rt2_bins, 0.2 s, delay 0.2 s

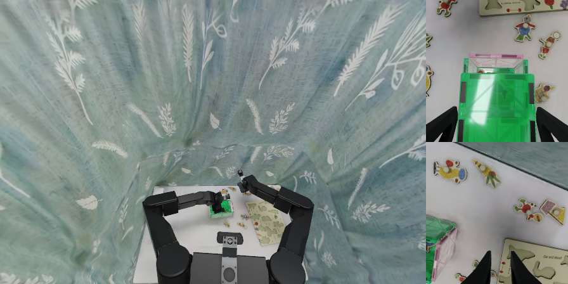R 501 -130 148, 15 7 -99, 43 -90 0, 19. L 391 11 123, 9 -54 -84, -98 -19 1, 76. Camera -60 57 1300, 65 3 -76, 5 -100 0

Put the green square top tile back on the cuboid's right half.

0 128 128 128 128 128 128 208 128 128 128 128 128 128 89
